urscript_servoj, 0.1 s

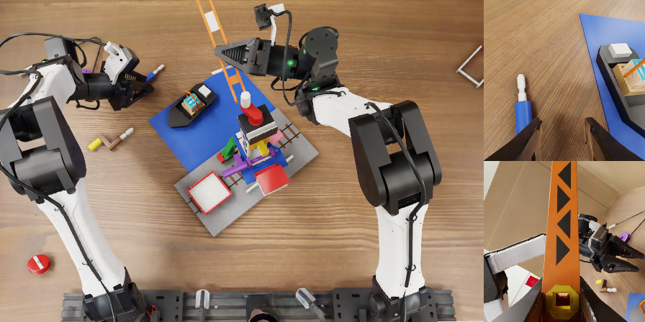R joints 19 130 79 61 -63 68, 466 64 222, 15 99 8, 50 -1 -86, 22. L joints 16 139 100 -40 55 63, 497 255 44, 34 -75 -56, -83 -53 20, 31. Camera 29 21 890, 31 1 -95, -1 -100 -1
servoj([0.3237, 2.2646, 1.3727, 1.0562, -1.0973, 1.1926]) # right
rq_move(193) # right
servoj([0.2870, 2.4248, 1.7384, -0.7026, 0.9547, 1.1042]) # left
rq_move(168) # left

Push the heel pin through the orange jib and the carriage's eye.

servoj([0.3193, 2.2851, 1.4173, 1.0439, -1.0810, 1.0335]) # right
rq_move(255) # right
servoj([0.2215, 2.2984, 1.7576, -0.7565, 0.9338, 0.9494]) # left
rq_move(161) # left
